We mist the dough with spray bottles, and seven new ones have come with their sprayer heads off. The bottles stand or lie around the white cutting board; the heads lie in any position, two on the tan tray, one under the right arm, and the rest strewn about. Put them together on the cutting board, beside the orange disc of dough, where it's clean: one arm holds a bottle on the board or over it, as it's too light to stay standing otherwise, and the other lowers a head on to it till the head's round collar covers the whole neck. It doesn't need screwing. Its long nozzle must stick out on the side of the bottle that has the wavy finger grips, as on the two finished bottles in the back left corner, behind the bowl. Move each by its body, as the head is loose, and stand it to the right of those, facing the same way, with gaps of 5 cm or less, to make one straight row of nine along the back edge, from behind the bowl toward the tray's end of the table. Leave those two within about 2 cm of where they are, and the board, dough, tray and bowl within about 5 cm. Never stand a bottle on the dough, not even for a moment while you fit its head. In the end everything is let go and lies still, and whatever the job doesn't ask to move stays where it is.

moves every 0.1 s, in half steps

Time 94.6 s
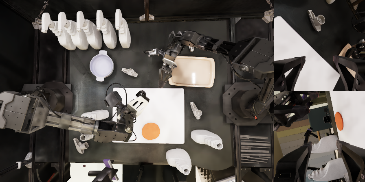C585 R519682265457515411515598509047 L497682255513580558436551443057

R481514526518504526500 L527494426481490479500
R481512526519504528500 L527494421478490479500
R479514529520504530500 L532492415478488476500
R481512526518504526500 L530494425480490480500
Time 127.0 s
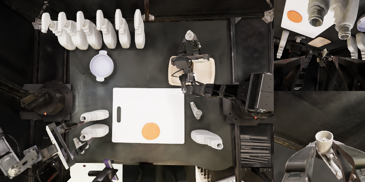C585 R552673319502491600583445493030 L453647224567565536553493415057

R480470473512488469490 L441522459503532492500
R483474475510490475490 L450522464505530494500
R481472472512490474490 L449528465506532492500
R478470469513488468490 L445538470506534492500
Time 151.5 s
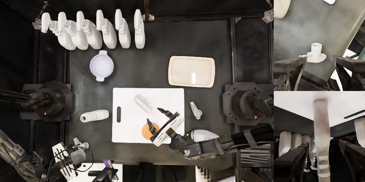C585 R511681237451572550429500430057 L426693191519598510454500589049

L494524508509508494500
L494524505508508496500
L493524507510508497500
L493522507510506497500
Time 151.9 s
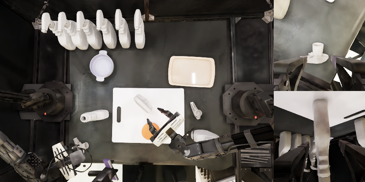C585 R511681237451572550429500430057 L425696192521597512458498591049

L495520506508506496500
L498516506507504497500
L501512506
L501510506
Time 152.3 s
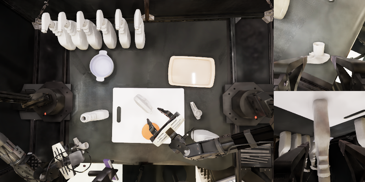C585 R511681236451572550429500430057 L424697192523597513460497592049

L502510504
L501510506
L502506504
hold
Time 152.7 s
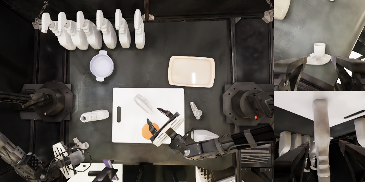C585 R511681236451572550429500430057 L424698192523596515460495592049

hold
hold
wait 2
R489510515502502501500 L503518502
R477518528503504502500 L508534506
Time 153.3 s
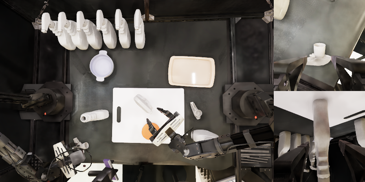C585 R511682237451572550429500430057 L425699192523596515460495592049

R480516528503504502500 L508528503
R482516524 L511526505
R482520519 L511526508
R484522518 L511526508
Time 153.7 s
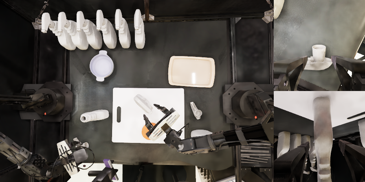C585 R507686241451570552428501430057 L426705193523596515461495592049

R487520518 L510522507
R490512510 L508514506
R492510511 L508510506
R490508510 L508510506
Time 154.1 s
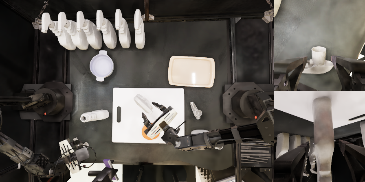C585 R505688243451570552428501430057 L426707193523596515461495592049

R491510513 L508514506
R492512511 L508512506
R491512513 L507514507
R494506508 L507508507
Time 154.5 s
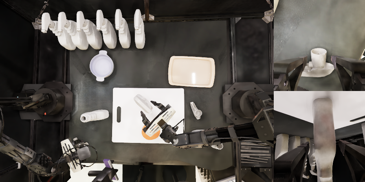C585 R504690244451570552428501430057 L427710193523596515461495592049

R496502505 L506504505
L505502504
R498500503499502502496 L505500504
R498498503 L504500505
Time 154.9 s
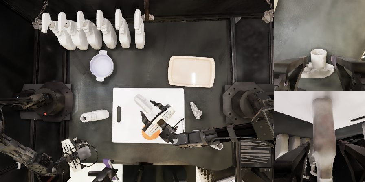C585 R504690245451570552428501431055 L427710194523596515461495592049

L504500505
L502500504
hold
hold
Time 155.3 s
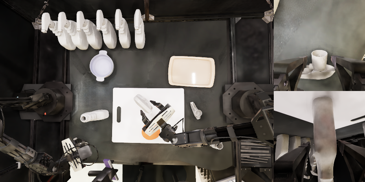C585 R504690245451570552428500431053 L428710194523596515460495592049

R500498500499500502460 L501498498498500499493
R500498500500500500460 L501498498498500499493
R502500501500500500460 L500498500498500499495
R502500501500500500462
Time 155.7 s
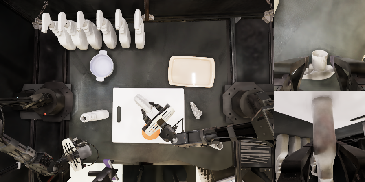C585 R503690245451570551428500431038 L428710194523596515460495592042

R502500501500500500462
R502500501500500500462
R502500501 L500500500500500500460
R502500501 L500500500501500498460
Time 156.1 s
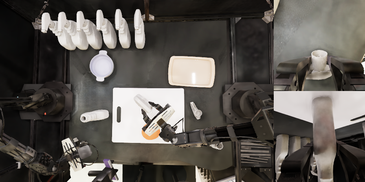C585 R503690245451570551428500431038 L428710194523596515460496592030

L500500500500500500470
L498500499500502500470
L498500499500502500470
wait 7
R504480501 L500478500
R506462502500502500490 L500456500
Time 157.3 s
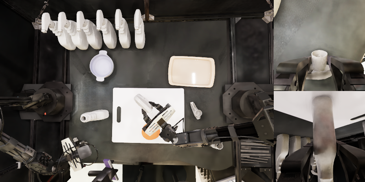C585 R504690245451570551427500431038 L428709195524596515460496592030

R524462518500508500490 L513436507500492500490
R538470530500514500490 L524424508499486502490
R544482534500514500490 L532426511498484503490
R549488541500516500490 L541430518498478503490
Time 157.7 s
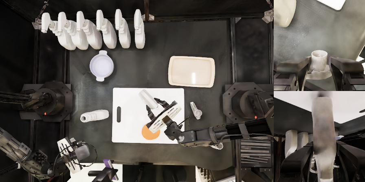C585 R510683250454570555423500436038 L430697198521596517455494589030

R553490543500516500490 L550434524499474504490
R553490546501518498490 L555434530498472506490
R537494531500512497490 L540454519498480503490
R535496533500512497490 L545458520498478503490
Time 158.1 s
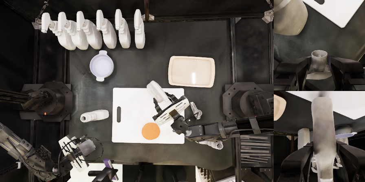C585 R518681257459570558418499443038 L437688203515597520444492582030

R542496541500514500490 L554456522498474503490
R551494549501516498490 L565450533499468504490
R552494555501518498490 L573460538500468503490
R552496555501518498490 L573468538500468503490
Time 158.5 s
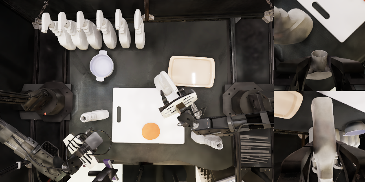C585 R526679265465570562413499451038 L447682209509597523431490572030

R551498556500518497490 L575472540500468503490
R548500557500518497490 L574480544500468503490
R546500556500518497490 L576488548500468500490
R543502556500518497490 L577492551500470500490
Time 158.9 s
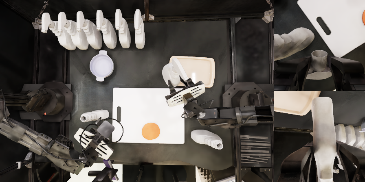C585 R534677275472571565408498462038 L458679217503597524419488558030

R529504538501510496490 L556494535500480500490
R528506540501510496490 L552498538501480498490
R532508545501512496490 L557504544501478498490
R536506556501514498490 L568504556501474496490
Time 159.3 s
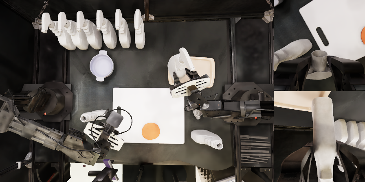C585 R540677284477571567405498470038 L466680224499597525413486548030

R525508540501510496490 L554502544501480496490
R521510542501510496490 L549504545501480496490
R524510549501510496490 L552508550501480496490
R529510563500514497490 L559512565501476496490
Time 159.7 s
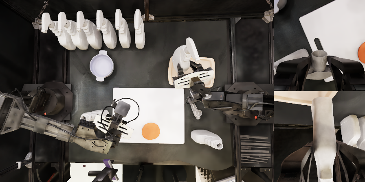C585 R545677292482570569403498477038 L474682233496596526409486538030

R522510545500510497490 L545508550501480496490
R516512543501508496490 L542506551501482496490
R515516548501508496490 L543510556502480494490
R518518560501510496490 L550514571502476494490
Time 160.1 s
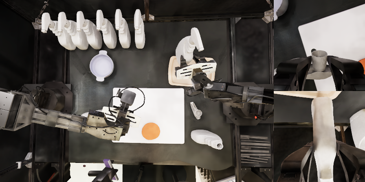C585 R548678301487570570401498483038 L480686242494596527405486528030

R513516544501508496490 L539508555502480494490
R507516537500508497490 L535508557500482493490
R503516540500506497490 L536512563500482493490
R505516548500508497490 L538516577502478494490
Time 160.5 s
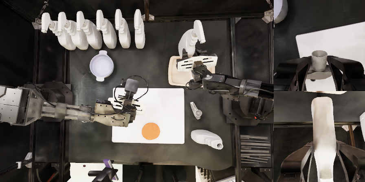C585 R551680308491571570401499489038 L484689252493596526403488519030

R502512538500506497490 L530510561502482494490
R497512532500504497490 L527508559502484494490
R495514534500504497490 L527512564502482494490
R498514540500506497490 L529516580502480494490
